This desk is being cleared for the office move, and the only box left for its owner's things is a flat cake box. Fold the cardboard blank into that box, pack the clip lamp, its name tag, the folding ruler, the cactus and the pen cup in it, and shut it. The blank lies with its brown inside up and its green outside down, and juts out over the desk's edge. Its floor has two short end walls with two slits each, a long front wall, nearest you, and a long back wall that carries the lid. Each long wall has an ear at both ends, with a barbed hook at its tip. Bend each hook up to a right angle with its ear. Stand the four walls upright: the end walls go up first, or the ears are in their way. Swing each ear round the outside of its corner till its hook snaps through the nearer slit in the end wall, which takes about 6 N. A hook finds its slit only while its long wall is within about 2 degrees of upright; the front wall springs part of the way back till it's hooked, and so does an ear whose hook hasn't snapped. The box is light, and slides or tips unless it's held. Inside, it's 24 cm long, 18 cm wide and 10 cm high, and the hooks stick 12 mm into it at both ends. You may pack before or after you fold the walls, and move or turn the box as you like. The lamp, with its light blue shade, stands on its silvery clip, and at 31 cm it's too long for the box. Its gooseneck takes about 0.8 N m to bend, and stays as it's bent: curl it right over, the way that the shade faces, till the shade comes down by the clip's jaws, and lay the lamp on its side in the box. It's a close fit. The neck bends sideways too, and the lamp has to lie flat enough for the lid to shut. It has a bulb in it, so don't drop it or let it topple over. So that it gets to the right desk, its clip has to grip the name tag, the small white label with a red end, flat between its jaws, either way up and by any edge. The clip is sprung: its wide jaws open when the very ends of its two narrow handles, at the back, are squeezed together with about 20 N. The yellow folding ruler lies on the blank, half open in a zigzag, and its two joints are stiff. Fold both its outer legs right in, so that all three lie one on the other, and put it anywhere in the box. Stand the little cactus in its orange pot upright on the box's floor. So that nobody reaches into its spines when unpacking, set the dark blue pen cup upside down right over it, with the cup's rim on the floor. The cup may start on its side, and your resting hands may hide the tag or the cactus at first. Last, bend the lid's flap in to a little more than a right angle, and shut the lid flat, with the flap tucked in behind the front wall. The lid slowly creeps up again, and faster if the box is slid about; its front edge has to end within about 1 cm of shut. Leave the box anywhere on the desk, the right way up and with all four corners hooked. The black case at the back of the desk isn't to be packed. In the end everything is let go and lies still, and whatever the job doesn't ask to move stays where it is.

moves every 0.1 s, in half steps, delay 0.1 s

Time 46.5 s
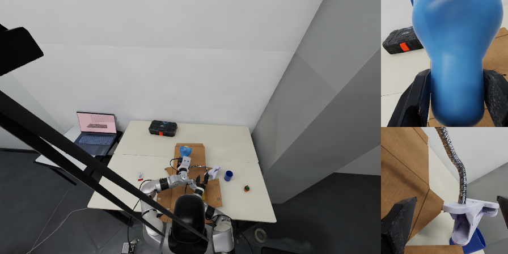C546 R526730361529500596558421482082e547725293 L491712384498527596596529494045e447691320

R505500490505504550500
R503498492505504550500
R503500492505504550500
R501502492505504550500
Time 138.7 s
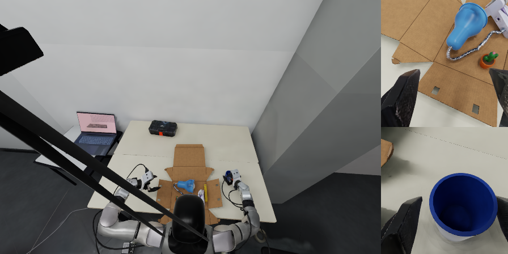C546 R570746369470551581594500535071e576704288 L455715341573559535543501410069e420669281

hold
R502500500500500500460
R500500500500500500460
R500500500500500500460
R500500500500500500460
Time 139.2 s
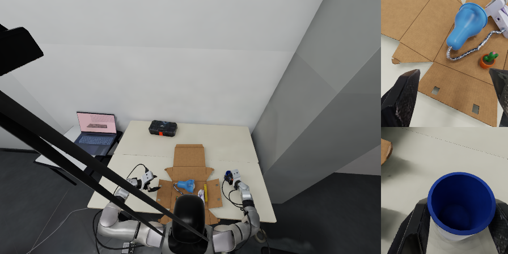C546 R571746369470551581594500535050e576704288 L455715341573559535543501410069e420669281

R500498500500500502460
R500498500500500502460
hold
hold
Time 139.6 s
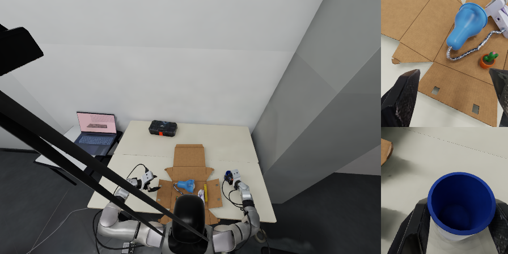C546 R570746369469551580594500535050e576703288 L455715341573559535543501410069e420669281

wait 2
R500470500508498495490
R498440500514494493490
R496434500514494493490
R486440499521490489490
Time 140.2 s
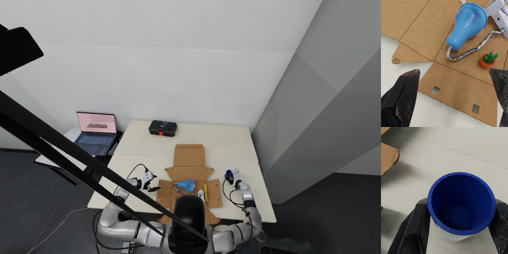C546 R570739369468548582592495539050e578701286 L455715341573559535543501410069e420669281

R478448494529486484490
R463448490537482479490
R453446489541482477490
R447454488541480477490
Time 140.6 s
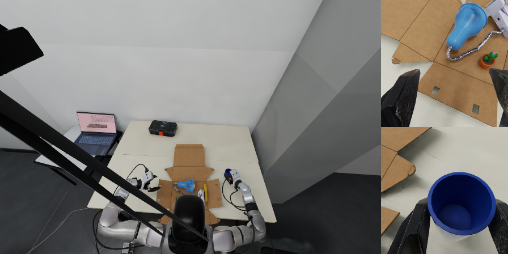C546 R566733367465539585588483544050e580700282 L455715341573559535543501410069e420669281

R449458487543480477490
R453462489543480477490
R453466485541480477490
R451470483541480477490
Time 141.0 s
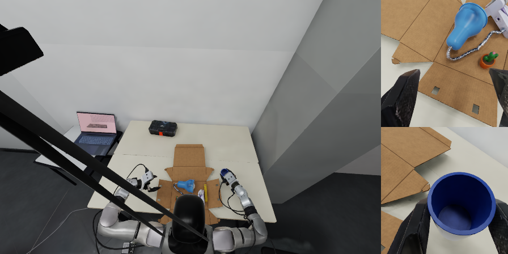C546 R557726366458522588577458547050e580701279 L455715341573559535543501410069e420669281

R451472481539480479490
R449474481539480479490
R450474479539480477490
R450476479539480477490
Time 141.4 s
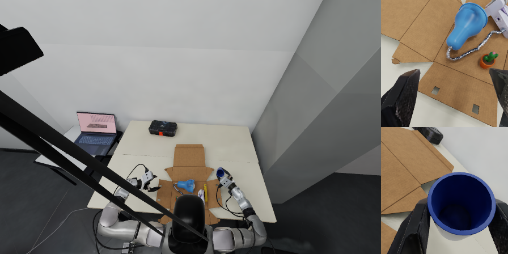C546 R549722363450508586565438544050e580702278 L455715341573559535543501410069e420669281

R450478477537478479490
R452480479537480479490
R454478479539480479490
R452478479539480479490
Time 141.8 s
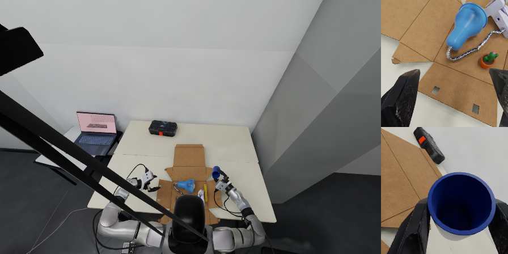C546 R541718361440497580550421536050e579704279 L455715341573559535543501410069e420669281

R452478479539480479490
R455480481537480479490
R455478481537480479490
R455478481539480479490 L508492501493502490500
